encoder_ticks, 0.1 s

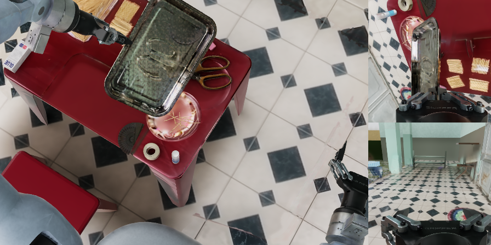R joints -73 82 33 116 6 -25 -6, 547 -221 158, 96 11 -24, 12 -99 2, 103. L joints 83 36 -13 -93 61 -21 -38, 470 393 208, 38 -49 -78, 26 87 -42, 7. Camera 122 26 1210, 23 14 -96, 52 -85 0
1214,2980,2420,3369,2120,1767,1979,103,2998,2454,1901,995,2738,1805,1614,7

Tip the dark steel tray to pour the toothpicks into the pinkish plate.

1214,2980,2420,3369,2120,1767,1979,103,3096,2426,1862,1101,2711,1735,1536,0
